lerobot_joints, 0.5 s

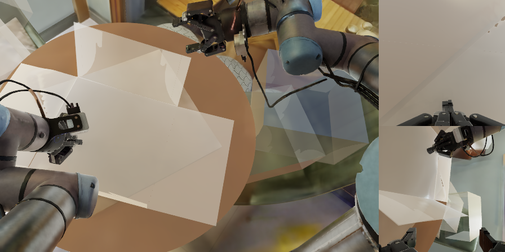R joints 67 -74 103 -121 -30 3, 661 -194 252, 36 79 -50, 21 45 86, 87. L joints 65 -68 121 -162 -104 94, 551 116 44, 19 -37 -91, 82 -46 35, 0. Camera 217 52 751, 36 -31 -88, -36 -91 18
{"right_j1.pos": 66.7, "right_j2.pos": -74.0, "right_j3.pos": 103.4, "right_j4.pos": -120.8, "right_j5.pos": -29.9, "right_j6.pos": 2.6, "right_grip.pos": 100, "left_j1.pos": 64.7, "left_j2.pos": -67.9, "left_j3.pos": 120.6, "left_j4.pos": -162.5, "left_j5.pos": -103.9, "left_j6.pos": 94.0, "left_grip.pos": 1}

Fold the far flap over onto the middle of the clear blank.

{"right_j1.pos": 66.6, "right_j2.pos": -73.1, "right_j3.pos": 102.2, "right_j4.pos": -120.4, "right_j5.pos": -29.9, "right_j6.pos": 2.3, "right_grip.pos": 100, "left_j1.pos": 64.8, "left_j2.pos": -67.8, "left_j3.pos": 120.8, "left_j4.pos": -162.3, "left_j5.pos": -103.9, "left_j6.pos": 94.1, "left_grip.pos": 0}
